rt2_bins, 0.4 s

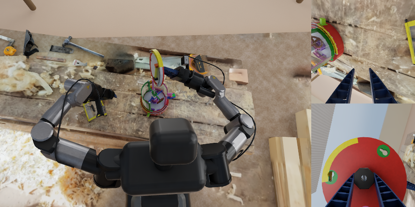R 457 -19 363, 26 90 35, 27 28 -92, 37. L 396 256 140, 10 -41 -90, 7 91 -41, 29. Camera -14 33 1271, 30 -2 -95, -5 -100 1

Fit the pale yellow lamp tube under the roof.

0 128 128 128 128 128 128 255 112 202 101 182 148 183 181
